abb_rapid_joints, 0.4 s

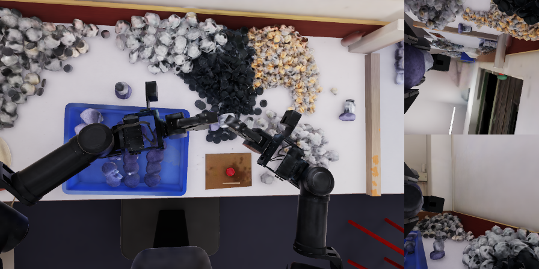R joints 19 -20 -14 -100 -100 65 15, 343 -152 224, 54 84 0, 1 0 -100, 41. L joints -25 31 -63 -89 130 31 -11, 344 -109 229, 17 -99 0, 17 3 98, 58. Camera 322 -5 854, -2 -12 -99, 0 -99 12
T_ROB_R: MoveAbsJ [19.2,-20.5,-13.7,-100.2,-100.1,65.2,14.8], vmax, fine, tool0;
T_ROB_R: g_MoveTo 40.9;
T_ROB_L: MoveAbsJ [-25.1,31.4,-62.5,-89.4,130.1,31.0,-11.1], vmax, fine, tool0;
T_ROB_L: g_MoveTo 58.3;

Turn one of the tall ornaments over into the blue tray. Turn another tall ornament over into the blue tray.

T_ROB_R: g_MoveTo 61.8;
T_ROB_L: g_MoveTo 50.0;
